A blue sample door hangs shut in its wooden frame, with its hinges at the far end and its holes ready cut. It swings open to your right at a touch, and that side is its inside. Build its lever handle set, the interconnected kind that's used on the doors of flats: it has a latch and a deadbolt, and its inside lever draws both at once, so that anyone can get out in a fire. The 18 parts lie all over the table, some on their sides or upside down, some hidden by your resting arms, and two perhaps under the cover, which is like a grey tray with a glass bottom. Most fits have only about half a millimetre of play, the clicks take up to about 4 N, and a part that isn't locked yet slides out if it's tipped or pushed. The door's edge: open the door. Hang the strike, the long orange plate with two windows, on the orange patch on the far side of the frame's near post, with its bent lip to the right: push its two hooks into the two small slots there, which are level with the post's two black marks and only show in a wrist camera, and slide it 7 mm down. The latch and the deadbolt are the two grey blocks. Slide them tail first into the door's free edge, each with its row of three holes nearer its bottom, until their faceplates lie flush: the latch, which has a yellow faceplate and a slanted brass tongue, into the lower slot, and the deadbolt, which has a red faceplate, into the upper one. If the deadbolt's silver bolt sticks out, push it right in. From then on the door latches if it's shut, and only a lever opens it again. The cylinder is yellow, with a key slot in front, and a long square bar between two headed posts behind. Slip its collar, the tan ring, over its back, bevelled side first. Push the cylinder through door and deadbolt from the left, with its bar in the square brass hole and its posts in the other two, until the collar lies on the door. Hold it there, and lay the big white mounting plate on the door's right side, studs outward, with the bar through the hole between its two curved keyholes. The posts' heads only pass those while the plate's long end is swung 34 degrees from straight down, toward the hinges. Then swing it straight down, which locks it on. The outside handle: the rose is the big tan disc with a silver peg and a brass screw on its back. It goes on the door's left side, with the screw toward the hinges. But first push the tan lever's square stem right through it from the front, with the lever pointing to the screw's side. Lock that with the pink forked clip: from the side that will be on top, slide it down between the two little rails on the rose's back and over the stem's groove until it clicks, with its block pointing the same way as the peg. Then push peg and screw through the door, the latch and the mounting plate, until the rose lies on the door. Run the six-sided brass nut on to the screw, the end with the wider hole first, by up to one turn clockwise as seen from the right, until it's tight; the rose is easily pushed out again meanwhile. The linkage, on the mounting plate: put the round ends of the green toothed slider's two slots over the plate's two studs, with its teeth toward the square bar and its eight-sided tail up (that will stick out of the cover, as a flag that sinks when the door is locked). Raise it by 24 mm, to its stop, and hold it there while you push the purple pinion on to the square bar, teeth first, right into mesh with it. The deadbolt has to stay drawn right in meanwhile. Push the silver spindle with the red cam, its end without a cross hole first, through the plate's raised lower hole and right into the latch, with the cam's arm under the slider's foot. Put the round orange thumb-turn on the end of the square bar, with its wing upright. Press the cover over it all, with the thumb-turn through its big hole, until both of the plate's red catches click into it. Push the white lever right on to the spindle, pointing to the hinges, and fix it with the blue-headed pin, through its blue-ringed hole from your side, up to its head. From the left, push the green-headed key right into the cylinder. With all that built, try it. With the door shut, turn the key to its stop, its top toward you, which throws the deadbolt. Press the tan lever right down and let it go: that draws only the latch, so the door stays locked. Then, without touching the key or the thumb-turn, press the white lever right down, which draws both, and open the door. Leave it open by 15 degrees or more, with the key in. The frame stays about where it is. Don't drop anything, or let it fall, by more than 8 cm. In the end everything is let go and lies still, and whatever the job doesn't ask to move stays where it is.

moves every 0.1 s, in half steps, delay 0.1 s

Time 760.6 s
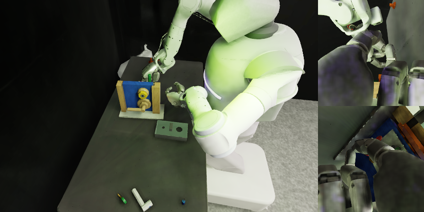C546 R481687467491593465599503483007e538575505 L517667451501515599440579489018e542616333

L490510514513480473500
L491510512513480474500
L489510511513480473500
L489512511513482473500
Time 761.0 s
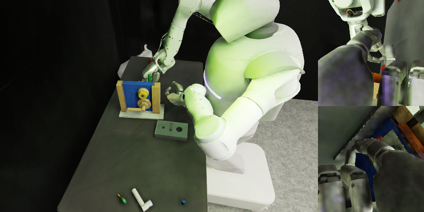C546 R481687467491593465599503483007e538575505 L515669453488506599459591490018e544625334

L489512511515482473500
L487512511515482473500
L487514511515482473500
L485514510515482473500
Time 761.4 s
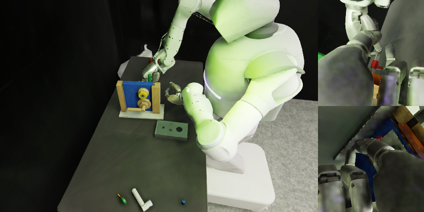C546 R481687467491593465599503483007e538575505 L512672455475499597479598496018e548632337

L485514509515482473500e509522515
L485514509515482473500e507520514
L485514509515482473500
L485516509516482471500
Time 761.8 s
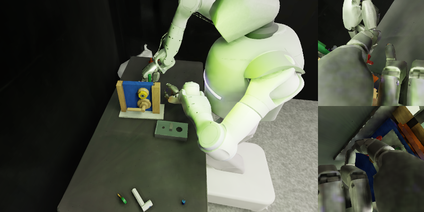C546 R481687467491593465599503483007e538575505 L509675457461495592500600506018e550638340

L485514510516482471500
L485514510515482473500
L485514509515484475500
L493508504508490486500
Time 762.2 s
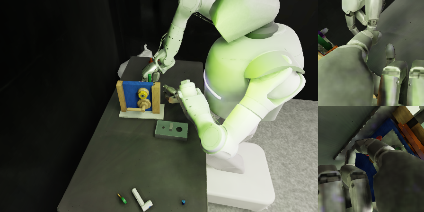C546 R481687467491593465599503483007e538575505 L506678459450494586517597517018e553643343

L493508504508490486500
L490510508511486480500
L490508506510490484500e501506511
L492508506510490484500e499504510
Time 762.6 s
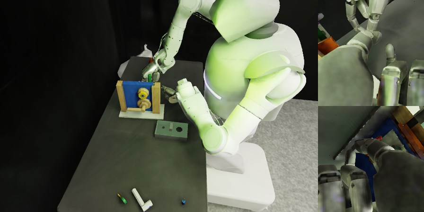C546 R481687467491593465599503483007e538575505 L504681460441495580529592527018e556647346

L488508505508488484500
L492508506508490484500
L493506502507494489500
L493506502506494491500
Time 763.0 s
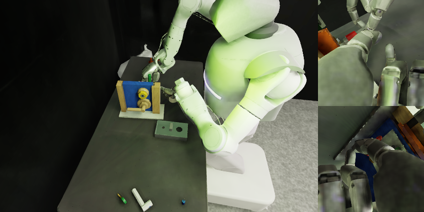C546 R481687467491593465599503483007e538575505 L502682461435497576537586535018e557649348

L493506502505492489500
L495506505505492489500
L495506505507494489500
L495504503506494491500
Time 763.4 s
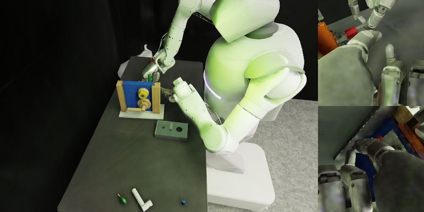C546 R481687467491593465599503483007e538575505 L501683462431499573541582540018e558650350

L496502501503496495500
L496504501503496495500
L495504503504494493500
L495504503504494491500
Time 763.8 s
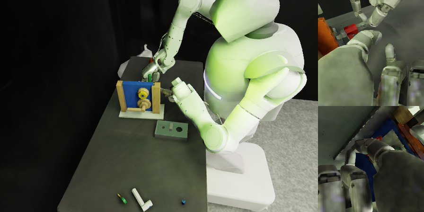C546 R481687467491593465599503483007e538575505 L500684462428501570545577545018e559651351

L495504503504494491500
L495506503504494493500
L496504501504496493500
L496504501504496493500
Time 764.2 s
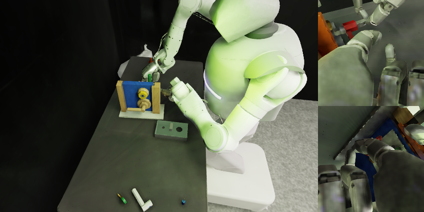C546 R481687467491593465599503483007e538575505 L500685463426503567547573549018e560652353

L495504503504494493500
L495504503504494491500
L498504501503496495500
hold
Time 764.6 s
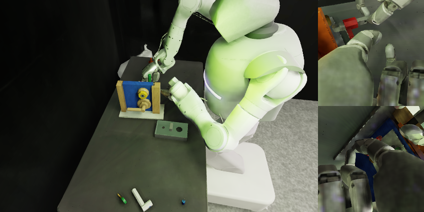C546 R481687467491593465599503483007e538575505 L499686464424505564549569553018e560653354

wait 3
R499500498
R500500494
R498500491500498500495
R498498493
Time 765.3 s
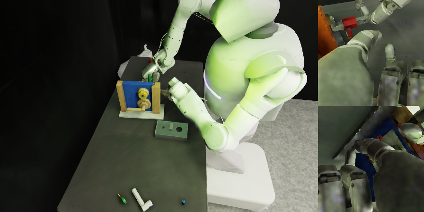C546 R480687467491593465599503484007e538575504 L498686464423505564549568554018e561653355

R498498493
R498498493
R498500493500498500495
R498500493
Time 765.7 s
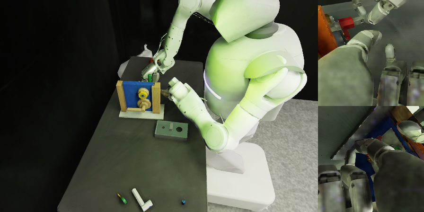C546 R480687465492593465599503484007e538575504 L498686464423505564549568554018e561653355

R498500491
R498498491501498498495
R499500496
hold
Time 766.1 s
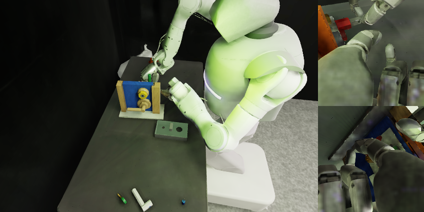C546 R480687464493594466599502486007e538575503 L498686464423505564549568554018e561653355

hold
hold
R499498496
R498498493
R500498494
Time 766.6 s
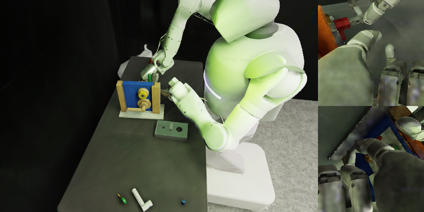C546 R480687464493594465599502486007e538575503 L498686464423505564549568554018e561653355

R499498496
R498500493
R498500493
R500500494
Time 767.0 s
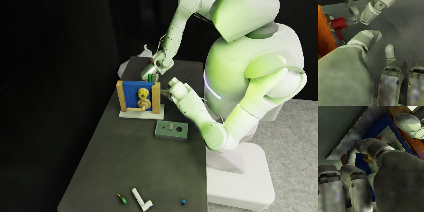C546 R479686462493594465599502486007e537575502 L498686464423505564549568554018e561653355

R500500494
R500500494
hold
hold
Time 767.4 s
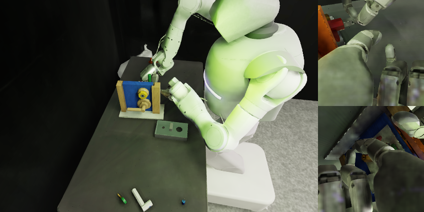C546 R479686461493594465599502486007e537575501 L498686464423505564549568554018e561653355

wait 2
R501500496500502500495
R500500494
R500500494
R500500494
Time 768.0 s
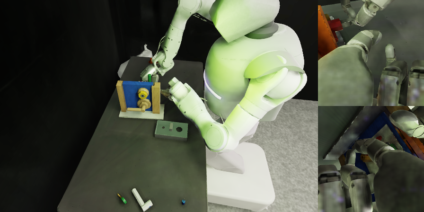C546 R479686460493594465599502485007e537575501 L498686464423505564549568554018e561653355

R500500494
R500500494
hold
hold
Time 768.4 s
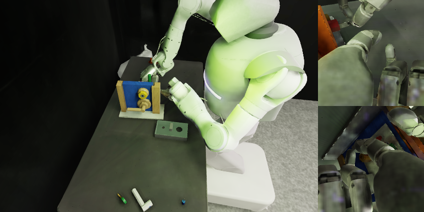C546 R479687459493594466599502485007e537575500 L498686464423505564549568554018e561653355

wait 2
R501500496
R500500494
R500500494
R500500494
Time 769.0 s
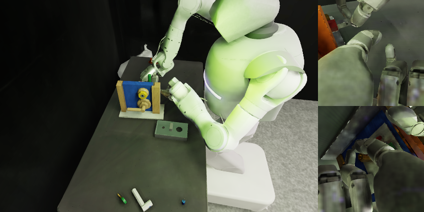C546 R479686458492594465599502485007e537575500 L498686464423505564549568554018e561653355

R500500494
R502500494502500501495
R501500496
hold
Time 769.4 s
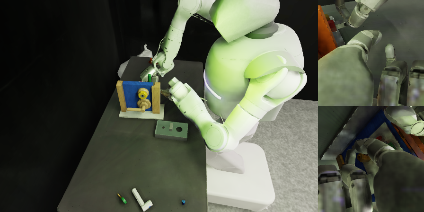C546 R479687457492594466599503484007e536575499 L498686464423505564549568554018e561653355

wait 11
R501500496
R502500494
R502500494
R502498494
R502498494
R502500494
R502500494
R502498494
R502498494
R502500494
R502500494
R502498494
R501498496
R501500496
R502500494
R502498494
R501498496
R501498496500498500518
R502500494500498500518
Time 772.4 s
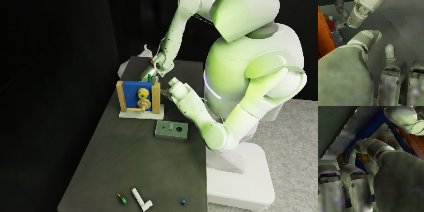C546 R479687457492594467599503484007e536575498 L498686464423505564549568554018e561653355

R502500494498498499513
hold
hold
hold
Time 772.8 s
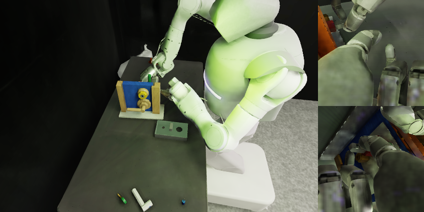C546 R479687456493594466599502485020e536575498 L498686464423505564549568554018e561653355

hold
R501488504
R502476509
R501472511
R501474511
R501474511
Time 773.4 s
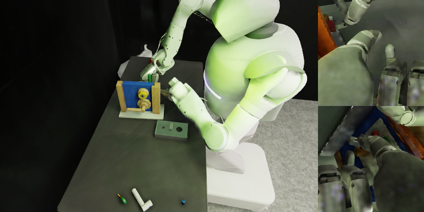C546 R479682458493594466599502485020e538571500 L498686464423505564549568554018e561653355

R501474511
R500486506
R501496502
hold
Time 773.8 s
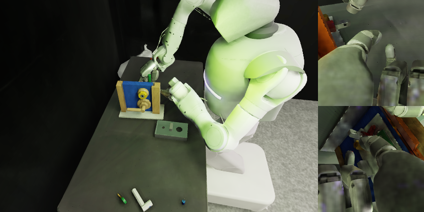C546 R480678459493594466599502485020e540568501 L498686464423505564549568554018e561653355

hold
hold
hold
R501488504502500501526
R501478511502500501526
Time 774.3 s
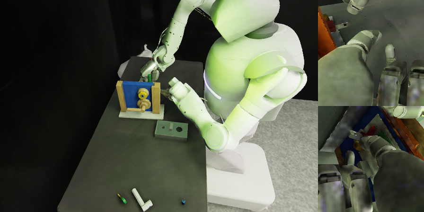C546 R480678459493594466599502485026e540567501 L498686464423505564549568554018e561653355

R501474513500500500514
R502484509
R502496515502500501500
R502502523504498501500
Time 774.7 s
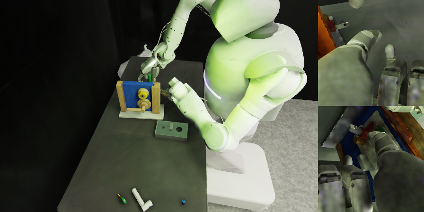C546 R480674461492594466599503485045e542564502 L498686464423505564549568554018e561653355

R501502527504498501500
R501504529504500501500
R501504529506500502500
R499502527
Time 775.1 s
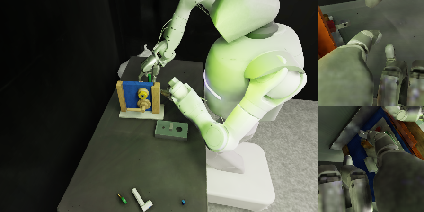C546 R481675468492595470599504486045e543564504 L498686464423505564549568554018e561653355

R499502527504500499500
R501504527504500499500
R501504527504498501500
R501504529506498502500
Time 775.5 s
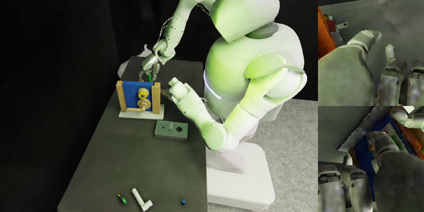C546 R481675472492596472599504486045e543563505 L498686464423505564549568554018e561653355

R501504527
R501504527504500501500
R501504529504500501500
R501502521
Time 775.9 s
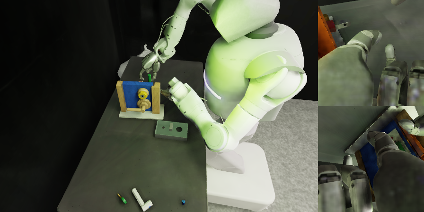C546 R481677479492597476599505487045e544563506 L498686464423505564549568554018e561653355

R501502521504498501500
R500504525506498502500
R499504527
R501504527504500501500
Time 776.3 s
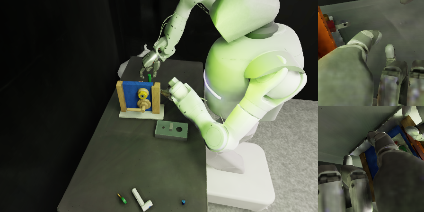C546 R481677484491597478599506488045e544563507 L498686464423505564549568554018e561653355

R501506527506500500500
R501504527
R501504527504498501500
R501504521
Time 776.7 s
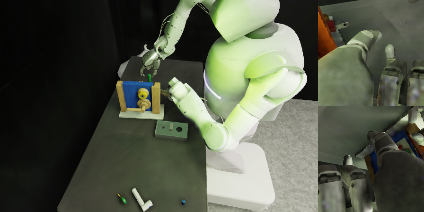C546 R481678490491598482599507489045e544564508 L498686464423505564549568554018e561653355

R501504521504500501500
R502504525504500499500
R501504527504500499500
R503506528504498501500
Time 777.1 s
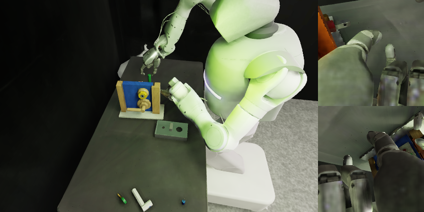C546 R481679495491598485599508490045e545564509 L498686464423505564549568554018e561653355

R503506528506498502500
R501506527
R499504527504500501500
R501504521
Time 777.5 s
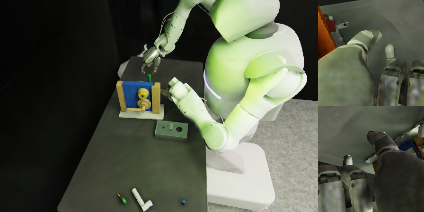C546 R482680501490599488599509491045e545565510 L498686464423505564549568554018e561653355

R501504521504500501500
R502504525504498499500
R501504527504498499500
R503506528504500501500
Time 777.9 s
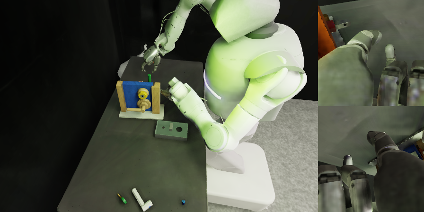C546 R482680506490599490599509492045e545566511 L498686464423505564549568554018e561653355

R503506528506500502500
R501504529
R501504529504500501500
R503504521
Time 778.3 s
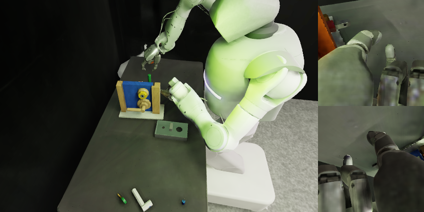C546 R482681512489599494599510492045e545567512 L498686464423505564549568554018e561653355

R501504519504498501500
R500506525504498499500
R501506527504500499500
R503504528504500501500
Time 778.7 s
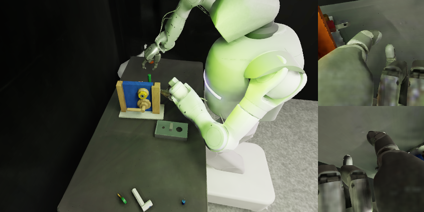C546 R482682517489599497599511493045e545568513 L498686464423505564549568554018e561653355

R501504527506498502500
R501506527
R501506527504500501500
R503504521
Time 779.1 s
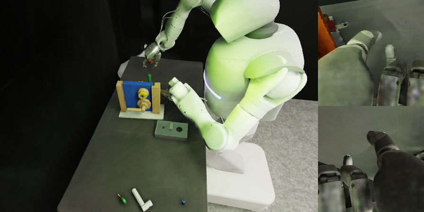C546 R482683523488599500599512494045e545569514 L498686464423505564549568554018e561653355

R501504521504500499500
R502504525504498499500
R503504528504498501500
R501506527504500501500
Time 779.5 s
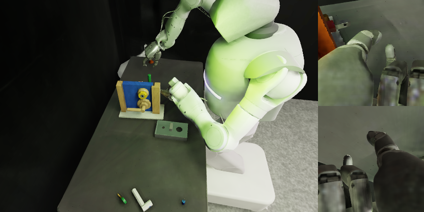C546 R483684528488599503599512495045e545571515 L498686464423505564549568554018e561653355

R501506527504500501500
R503506528506498500500
R502504530
R501504521e507506514
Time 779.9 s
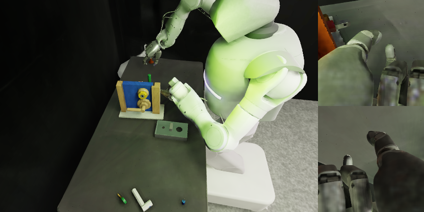C546 R483685534487599506599513497045e545572517 L498686464423505564549568554018e561653355

R503504521504500501500
R502504525
R501506527504500501500
R501506527506500500500
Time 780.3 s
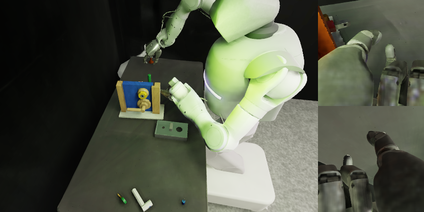C546 R483685539487599508599514497045e546574519 L498686464423505564549568554018e561653355

R501504527
R501504527504498501500e508510517
R503506528506498502500
R503504521
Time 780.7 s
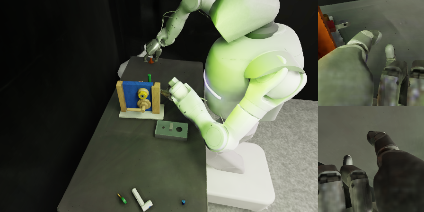C546 R483686545486598512599514499045e547576521 L498686464423505564549568554018e561653355

R501504521
R502504525504500501500
R503506528
R501506529504500499500
